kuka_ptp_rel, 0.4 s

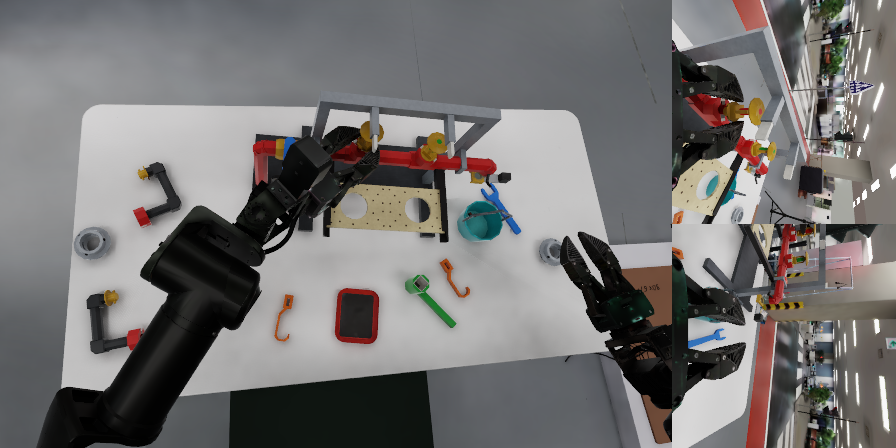R joints 38 -84 19 -108 -60 -47 -16, 430 -375 188, 95 25 -17, 25 -97 0, 27. L joints -32 34 -33 -102 39 30 -16, 598 19 244, 62 -74 -27, -76 -65 0, 29. Camera 306 191 850, 24 -17 -95, -7 -98 16

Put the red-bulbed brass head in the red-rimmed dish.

R: GRIP(27.6)
L: PTP_REL {A1 4.87, A2 7.22, A3 1.73, A4 -7.39, A5 1.39, A6 -0.74, A7 -1.89}
L: GRIP(0.0)
